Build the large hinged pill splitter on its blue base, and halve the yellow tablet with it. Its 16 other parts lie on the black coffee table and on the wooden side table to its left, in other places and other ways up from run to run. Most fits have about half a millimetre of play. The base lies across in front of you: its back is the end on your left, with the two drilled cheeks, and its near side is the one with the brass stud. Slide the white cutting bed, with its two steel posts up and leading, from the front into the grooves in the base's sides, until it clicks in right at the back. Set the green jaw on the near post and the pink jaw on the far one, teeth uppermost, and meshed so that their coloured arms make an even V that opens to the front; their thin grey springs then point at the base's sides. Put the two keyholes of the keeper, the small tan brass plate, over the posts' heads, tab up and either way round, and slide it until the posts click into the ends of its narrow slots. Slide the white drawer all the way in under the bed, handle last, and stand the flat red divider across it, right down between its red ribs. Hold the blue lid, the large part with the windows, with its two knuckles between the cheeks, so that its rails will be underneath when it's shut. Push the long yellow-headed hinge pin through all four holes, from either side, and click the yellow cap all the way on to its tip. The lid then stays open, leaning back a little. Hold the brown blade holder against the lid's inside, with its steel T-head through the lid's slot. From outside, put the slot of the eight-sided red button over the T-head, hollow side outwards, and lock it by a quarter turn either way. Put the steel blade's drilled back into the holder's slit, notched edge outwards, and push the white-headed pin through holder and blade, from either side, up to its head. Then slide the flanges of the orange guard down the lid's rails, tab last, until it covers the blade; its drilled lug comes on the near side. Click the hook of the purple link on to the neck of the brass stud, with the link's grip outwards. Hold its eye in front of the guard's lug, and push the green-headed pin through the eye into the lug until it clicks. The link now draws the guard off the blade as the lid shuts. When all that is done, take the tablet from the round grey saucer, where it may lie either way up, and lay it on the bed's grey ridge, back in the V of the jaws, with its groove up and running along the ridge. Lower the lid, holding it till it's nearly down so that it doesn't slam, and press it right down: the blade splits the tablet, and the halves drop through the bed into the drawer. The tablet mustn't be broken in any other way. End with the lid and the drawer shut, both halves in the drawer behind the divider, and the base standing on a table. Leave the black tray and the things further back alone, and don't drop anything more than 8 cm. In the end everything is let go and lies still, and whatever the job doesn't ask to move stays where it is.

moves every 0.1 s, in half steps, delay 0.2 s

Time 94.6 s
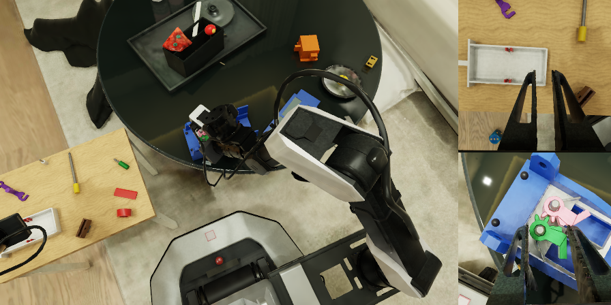C570 R486672323447573543564500577031 L389650267474582552590500544015

R509526495
R509524495
R509524495496500494500
R506518496496500494500
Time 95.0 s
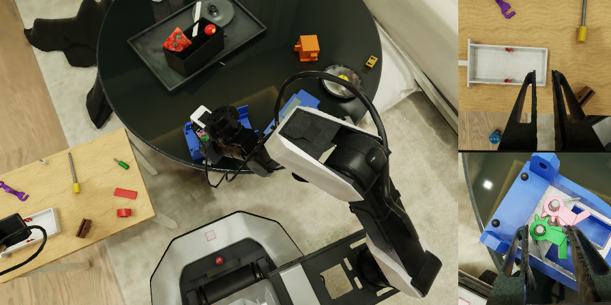C570 R486673323446572544564500577031 L389650267474582552590500544015

R503512499
R502508501
R499504502498500499500
R498500504
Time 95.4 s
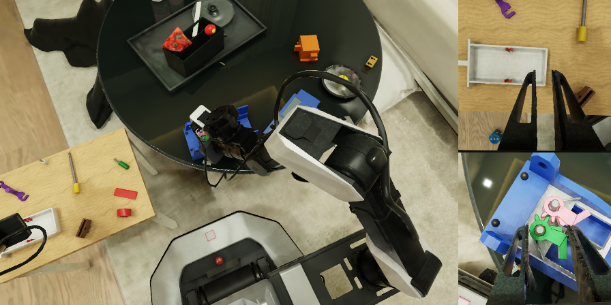C570 R486673323447573544564500577031 L389650267474582552590500544015

R498498505
R498498504
hold
R497500503
